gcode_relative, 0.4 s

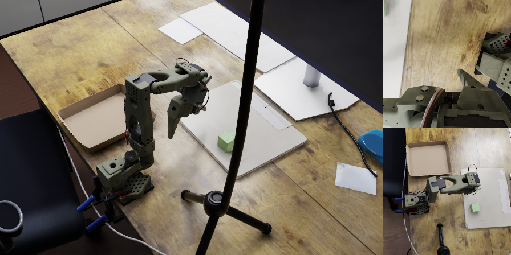R 130 13 51, -45 -5 -89, -88 -18 45, 109. Camera -318 -604 797, 45 56 -69, 78 -63 0

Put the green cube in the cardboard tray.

G91 G1 X53.9 Y-42.1 Z18.9 A3.1 B-18.3 C-7.1 S61.7
